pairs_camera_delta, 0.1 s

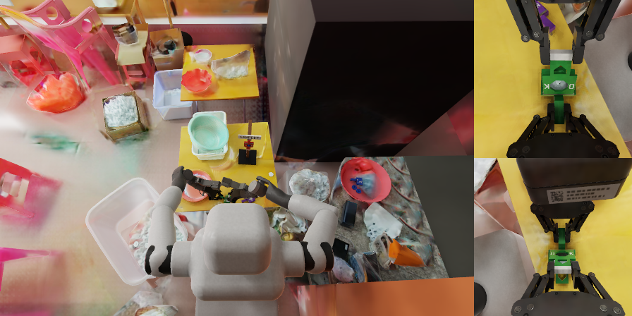R -43 209 1397, -55 24 80, 28 -85 45, 22. L -92 223 1456, 69 50 52, -29 85 -43, 12. Camera 1414, 0 -46 -89

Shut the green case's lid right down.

R: position x=+20 y=+14 z=+16 rotation rx=-0.7 ry=+3.4 rz=-1.8 grip=-11 | L: position x=-7 y=-2 z=+1 rotation rx=+0.1 ry=-0.7 rz=+0.0 grip=-12
